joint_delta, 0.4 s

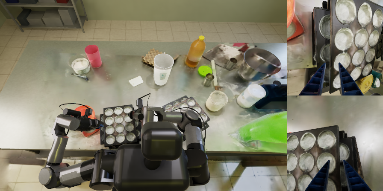R joints -72 -26 55 -116 -44 94 -2, 366 90 205, 43 32 -84, 14 -95 -28, 30. L joints 9 64 30 -122 96 91 59, 277 320 203, 24 -42 -88, 17 -87 46, 27. Camera -96 49 1243, 52 -2 -85, -1 -100 2

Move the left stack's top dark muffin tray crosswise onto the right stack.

R470505508534461495499499 L510514488516528498540500
